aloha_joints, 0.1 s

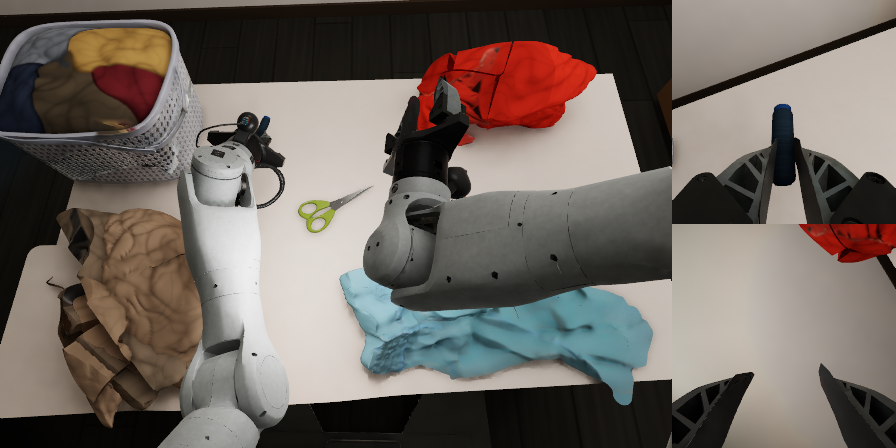R joints 27 -74 -52 -113 -78 -9 86, 565 -93 337, 99 -13 -6, 3 57 -82, 59. L joints 56 -98 -111 -61 49 29 -35, 681 209 83, 78 -9 -61, -28 -94 -22, 15. Camera 153 0 845, 39 6 -92, 2 -100 -6
[0.978, -1.717, -1.934, -1.072, 0.862, 0.503, -0.605, 0.19, 0.467, -1.294, -0.900, -1.979, -1.361, -0.161, 1.494, 0.72]

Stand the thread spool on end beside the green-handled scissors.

[1.110, -1.673, -1.820, -1.264, 1.050, 0.322, -0.762, 0.00, 0.467, -1.294, -0.900, -1.979, -1.361, -0.161, 1.494, 0.73]
